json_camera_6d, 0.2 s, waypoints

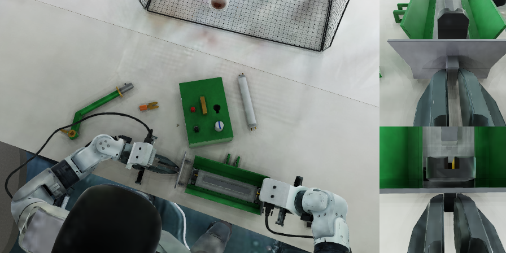R 186 169 850, -47 10 88, 29 -92 26, 9. L -40 103 871, 93 33 18, -28 93 -25, 8. Camera 889, -1 -28 -96
{"right": {"position": [0.186, 0.169, 0.850], "rotation": [-0.834, -0.374, -0.406, 0.287, -0.922, 0.260], "gripper": 0.009}, "left": {"position": [-0.040, 0.103, 0.871], "rotation": [0.247, -0.184, -0.951, -0.279, 0.927, -0.252], "gripper": 0.008}}

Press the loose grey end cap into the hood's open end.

{"right": {"position": [0.186, 0.169, 0.850], "rotation": [-0.834, -0.376, -0.405, 0.288, -0.921, 0.262], "gripper": 0.000}, "left": {"position": [-0.040, 0.106, 0.873], "rotation": [0.247, -0.192, -0.950, -0.286, 0.922, -0.261], "gripper": 0.000}}
